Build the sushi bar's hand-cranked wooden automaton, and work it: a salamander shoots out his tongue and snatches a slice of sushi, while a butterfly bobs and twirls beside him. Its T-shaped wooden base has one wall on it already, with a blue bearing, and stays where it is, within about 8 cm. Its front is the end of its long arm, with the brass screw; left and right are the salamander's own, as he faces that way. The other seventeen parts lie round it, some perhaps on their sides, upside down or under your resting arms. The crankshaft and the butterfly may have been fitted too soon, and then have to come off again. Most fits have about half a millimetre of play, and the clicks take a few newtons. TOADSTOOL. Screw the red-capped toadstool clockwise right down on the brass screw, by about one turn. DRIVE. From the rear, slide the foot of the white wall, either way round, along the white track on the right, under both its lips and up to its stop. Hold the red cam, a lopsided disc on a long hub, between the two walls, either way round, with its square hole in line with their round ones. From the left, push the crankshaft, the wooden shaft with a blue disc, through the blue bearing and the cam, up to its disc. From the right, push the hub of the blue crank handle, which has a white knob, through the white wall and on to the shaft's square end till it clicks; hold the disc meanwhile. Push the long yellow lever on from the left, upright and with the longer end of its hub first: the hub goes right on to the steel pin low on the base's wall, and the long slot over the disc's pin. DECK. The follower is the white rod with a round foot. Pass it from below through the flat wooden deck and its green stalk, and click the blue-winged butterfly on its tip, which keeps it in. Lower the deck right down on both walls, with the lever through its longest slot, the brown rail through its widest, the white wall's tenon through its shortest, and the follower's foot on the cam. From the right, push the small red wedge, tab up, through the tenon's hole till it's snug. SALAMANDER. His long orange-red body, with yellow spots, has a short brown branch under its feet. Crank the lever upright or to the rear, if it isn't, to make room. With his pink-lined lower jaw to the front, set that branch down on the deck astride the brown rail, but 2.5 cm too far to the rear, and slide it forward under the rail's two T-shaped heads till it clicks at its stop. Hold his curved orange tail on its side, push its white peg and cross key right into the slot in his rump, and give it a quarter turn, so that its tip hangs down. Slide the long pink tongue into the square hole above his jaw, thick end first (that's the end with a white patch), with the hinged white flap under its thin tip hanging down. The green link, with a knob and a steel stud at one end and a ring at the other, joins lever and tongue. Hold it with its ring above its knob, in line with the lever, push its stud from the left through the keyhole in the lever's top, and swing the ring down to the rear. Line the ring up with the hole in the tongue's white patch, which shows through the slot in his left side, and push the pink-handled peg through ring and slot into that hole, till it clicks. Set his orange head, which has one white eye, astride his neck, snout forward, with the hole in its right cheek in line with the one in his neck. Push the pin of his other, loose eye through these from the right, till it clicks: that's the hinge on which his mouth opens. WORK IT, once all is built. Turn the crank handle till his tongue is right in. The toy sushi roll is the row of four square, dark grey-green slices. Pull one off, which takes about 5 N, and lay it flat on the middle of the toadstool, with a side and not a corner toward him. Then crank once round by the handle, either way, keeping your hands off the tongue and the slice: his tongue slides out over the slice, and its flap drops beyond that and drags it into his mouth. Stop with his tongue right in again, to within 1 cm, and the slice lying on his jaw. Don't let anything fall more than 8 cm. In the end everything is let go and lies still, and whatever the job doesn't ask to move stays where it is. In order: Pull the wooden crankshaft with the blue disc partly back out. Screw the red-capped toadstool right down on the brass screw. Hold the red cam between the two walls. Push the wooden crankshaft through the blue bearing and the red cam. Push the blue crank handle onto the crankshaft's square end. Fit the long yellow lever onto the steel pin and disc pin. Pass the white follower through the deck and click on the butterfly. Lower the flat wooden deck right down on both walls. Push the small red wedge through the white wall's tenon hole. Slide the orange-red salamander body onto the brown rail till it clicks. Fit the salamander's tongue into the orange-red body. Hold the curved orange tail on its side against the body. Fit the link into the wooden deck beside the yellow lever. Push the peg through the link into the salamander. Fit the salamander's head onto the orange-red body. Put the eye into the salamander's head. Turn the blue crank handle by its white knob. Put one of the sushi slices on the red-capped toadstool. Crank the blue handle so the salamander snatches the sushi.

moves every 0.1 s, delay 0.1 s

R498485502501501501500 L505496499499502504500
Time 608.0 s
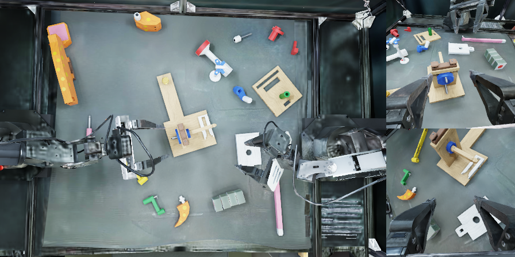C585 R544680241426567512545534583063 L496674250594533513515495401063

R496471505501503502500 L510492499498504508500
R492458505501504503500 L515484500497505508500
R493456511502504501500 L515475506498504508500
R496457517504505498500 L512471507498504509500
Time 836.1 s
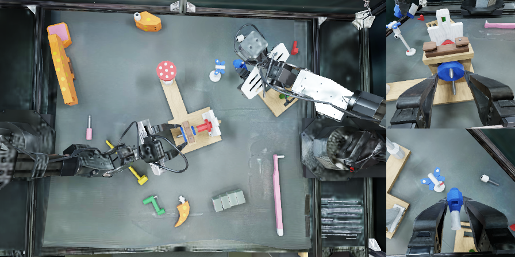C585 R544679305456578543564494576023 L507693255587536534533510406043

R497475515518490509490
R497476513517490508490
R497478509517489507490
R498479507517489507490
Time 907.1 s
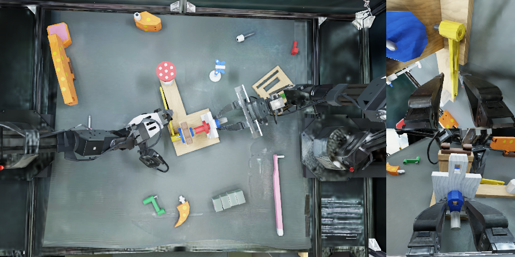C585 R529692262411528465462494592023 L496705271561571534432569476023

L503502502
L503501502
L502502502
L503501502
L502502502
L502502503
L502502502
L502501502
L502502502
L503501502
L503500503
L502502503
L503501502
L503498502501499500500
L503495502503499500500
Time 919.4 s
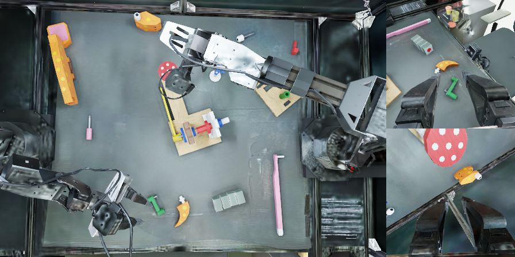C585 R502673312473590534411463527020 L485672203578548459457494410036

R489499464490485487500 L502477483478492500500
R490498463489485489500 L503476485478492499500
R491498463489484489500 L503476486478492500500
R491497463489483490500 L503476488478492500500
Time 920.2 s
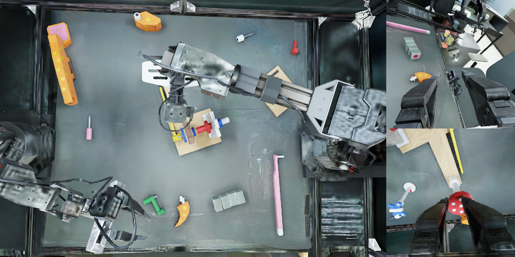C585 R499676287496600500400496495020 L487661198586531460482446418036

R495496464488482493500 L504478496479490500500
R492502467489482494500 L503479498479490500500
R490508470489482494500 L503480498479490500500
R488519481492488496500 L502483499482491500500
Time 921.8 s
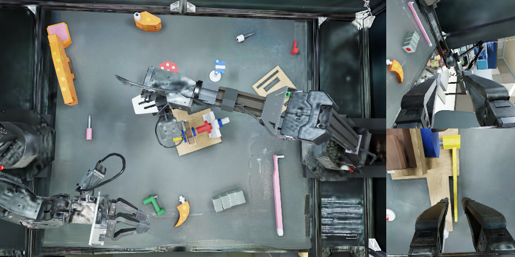C585 R495699274511598484404506471020 L487653206597523490521404482036

R498494497 L497497503489492502500
R498495499 L497498502491493502500
R499496500 L497498501492494501500
R498495501 L497498501492494501500
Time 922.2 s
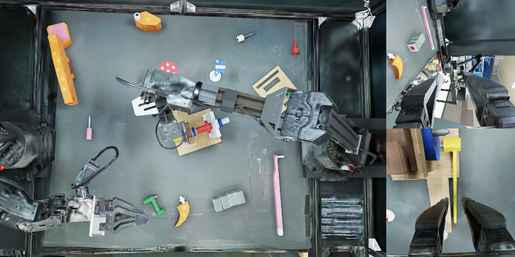C585 R495699273512598483405506470020 L486655208596527497527404497036

R498495501 L497499502493494502500
R499496501 L498497500495497501500
R499496500 L499496497
R499496500 L500495495
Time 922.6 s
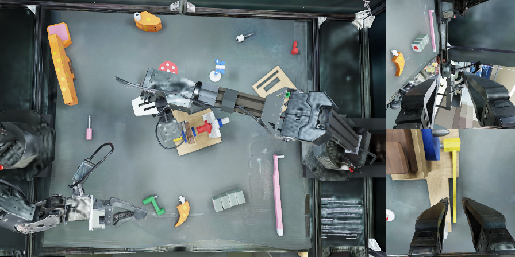C585 R495699273512598483405506470020 L485655210596530501530405506036

R499497501 L500495495
R499497501 L500495495
R499498501 L500496495
L500497496
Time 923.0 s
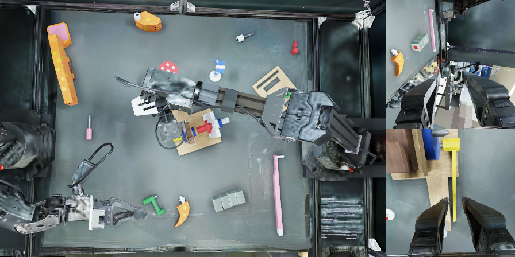C585 R495698273511598484405505470020 L485655210596529500529405507036

L500497498
L500498499
hold
hold
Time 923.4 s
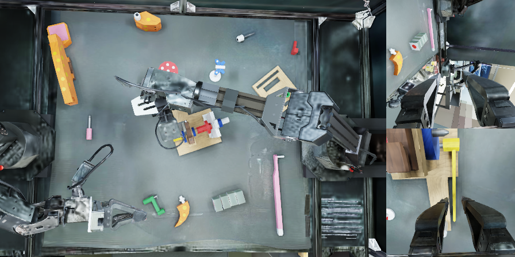C585 R495698273511598484405505470020 L485654209596529500529404506036

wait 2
R500506499
R501513498
R503518497
R504521496
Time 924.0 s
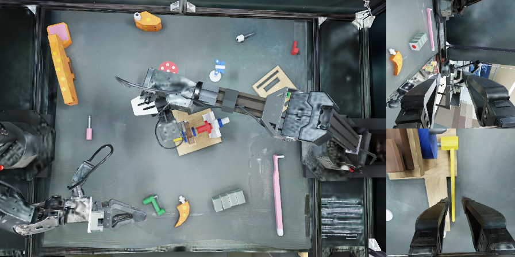C585 R494700273509598484405504470020 L485654209596528500528404505036

R504519495
R504519495
R505515495498499497480
R504512496498499497480
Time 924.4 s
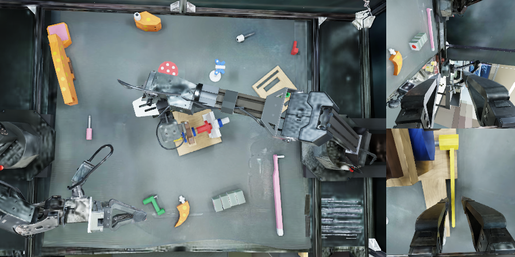C585 R494703272508598484405503470007 L485654209596528500528404505036

R505511497499499497493
R504511498
R504512498
R504512498
R503510497501501498500
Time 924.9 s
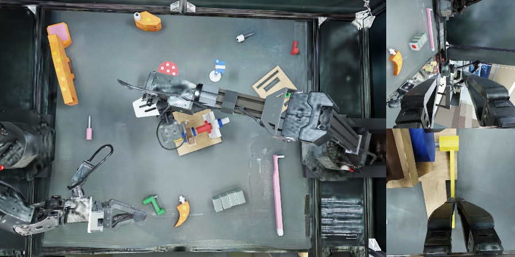C585 R494703272509598483405503470000 L485654209596528500528404505036

R501506497503503499500
R498505497503503499500
R497506496
R495506495
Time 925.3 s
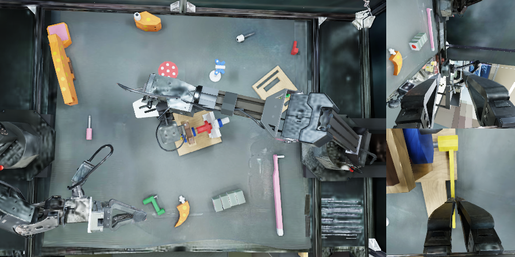C585 R494703272509599486404505472000 L485654209596528500528404505036

R493506495
R492506493
R492506494
R492506493
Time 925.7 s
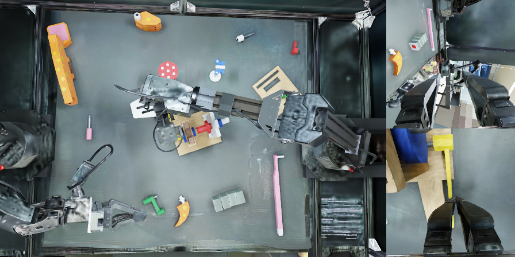C585 R492705271510599486404506472000 L485654209596528500528404505036

R491500495
R492499498
R492498499
R494499499
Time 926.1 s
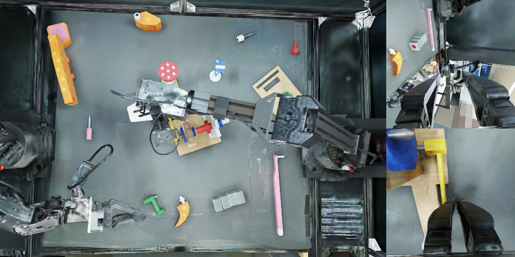C585 R490705270510599486404506471000 L485654209596528500528404505036

R496499499
R497499499
R497499499
R497498499
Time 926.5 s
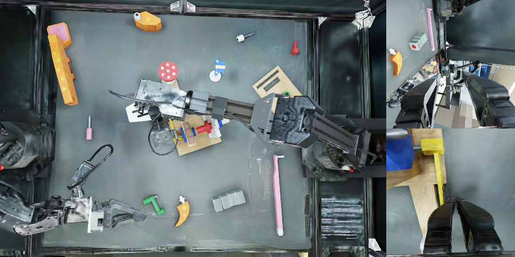C585 R490705270510599486404506471000 L485654209596528500528404505036

R497498499
R498498500
hold
hold
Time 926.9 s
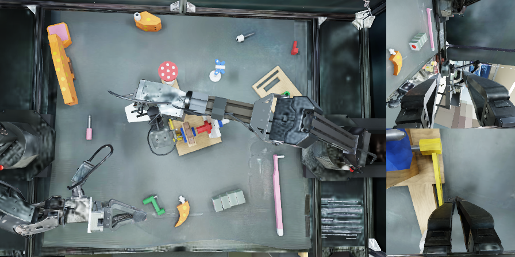C585 R489705270510599486404505472000 L485654209596528500528404505036

hold
R500496500
R501492500
R500488500
R500485500
R502486501500499500538
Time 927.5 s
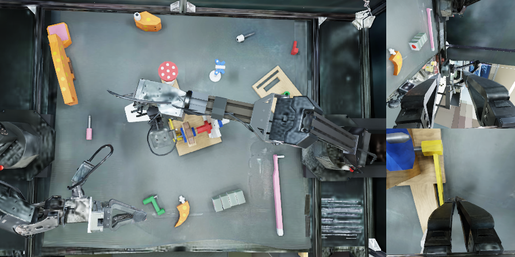C585 R489703270511598486404507472000 L485654209596528500528404505036

R505488502499499499538
R507488504498499499527
R508487505498499499507
R508488507
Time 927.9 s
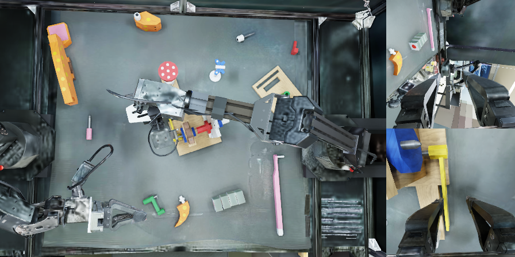C585 R492702268515598484405509470037 L485654209596528500528404505036

R509490509499499500500
R510493510
R510495509
R507498508
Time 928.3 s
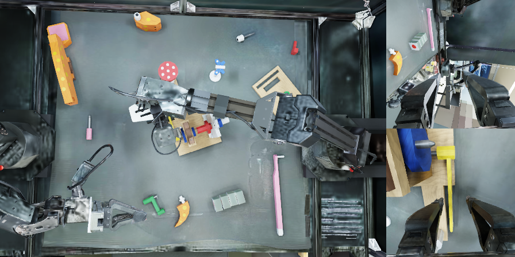C585 R494703269516597483405510469037 L485654209596528500528404505036

R504499507
R502500506
R502501506
R501499506
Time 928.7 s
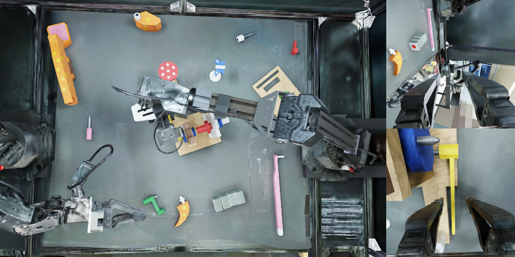C585 R495705270515597483405510469037 L485654209596528500528404505036

R501500505
R501503505
R501504505
R503503505
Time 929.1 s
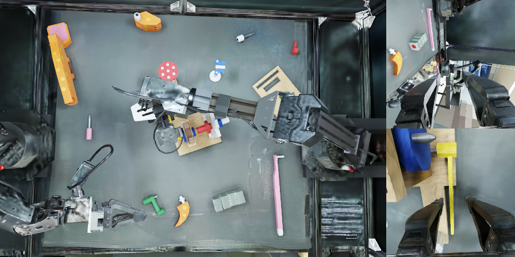C585 R494705270514598484405509470037 L485654209596528500528404505036

R503503505
R504503504
R503503505
R503502504
R503503504
R503503503
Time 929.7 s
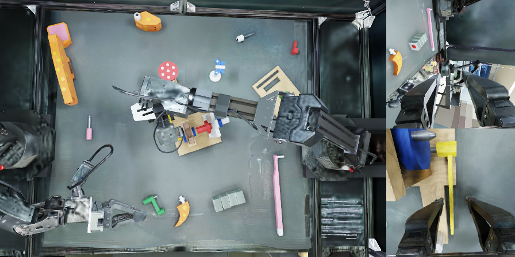C585 R494705271514598483405509469037 L485654209596528500528404505036

R502502502
hold
hold
hold
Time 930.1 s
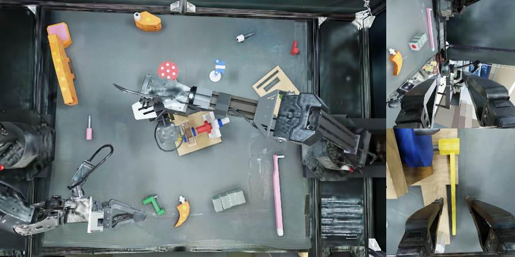C585 R495706271515597483405509470037 L485654209596528500528404505036

hold
hold
hold
R499498500
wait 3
R499499500501500500475
R500500500500500500475
R500499500500501500486
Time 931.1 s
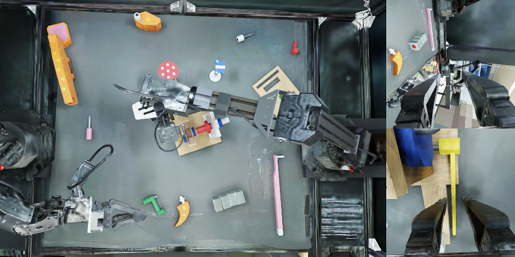C585 R495706271515598483405509470014 L485654209596528500528404505036

hold
hold
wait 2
R500501499
R501502499
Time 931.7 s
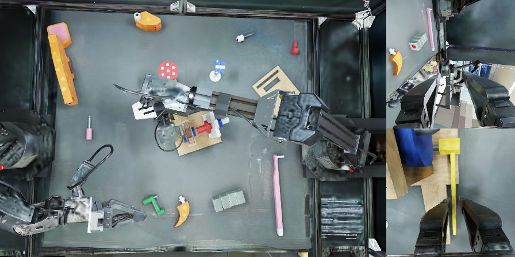C585 R495706271515598483405509470012 L485654209596528500528404505036

R500502500500500500488
R500500499500499500488
hold
hold
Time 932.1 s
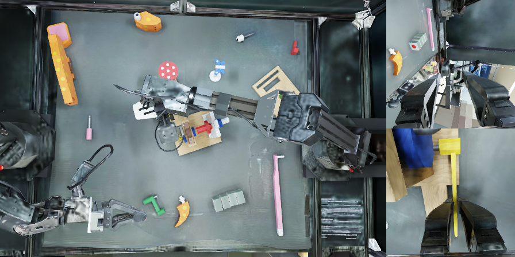C585 R495706271515597484405510470004 L485654209596528500528404505036

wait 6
R498499500502501501497
R498497499504503501497
R496497500503503501497
R494497499502502501497
R493497498
R492498497
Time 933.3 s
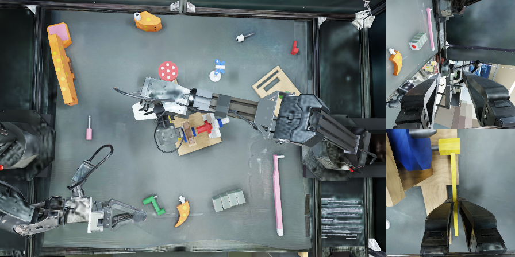C585 R495706271515598486405511472004 L485654209596528500528404505036

R491497497
R491498497
R491499498
R490499497
